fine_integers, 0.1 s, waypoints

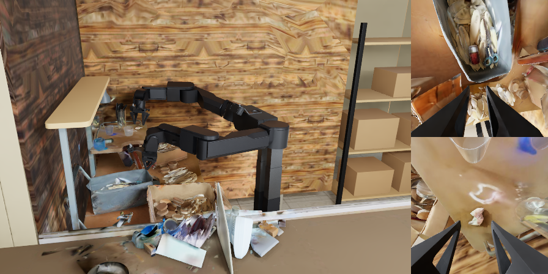R 585 -542 194, 18 18 -97, 75 -67 2, 55. L 669 -35 140, 15 -25 -96, -22 -95 22, 30. Base. Camera 1027 1533 864, -37 -87 -34, -92 39 0
58521,-54222,19440,-27652,-12400,-3632,5505,66891,-3480,13980,28781,-2943,2556,3029,0,0,0

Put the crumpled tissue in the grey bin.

58543,-54248,19212,-27597,-12351,-3681,5577,66203,-2434,14554,28726,-3457,3089,3154,0,0,0
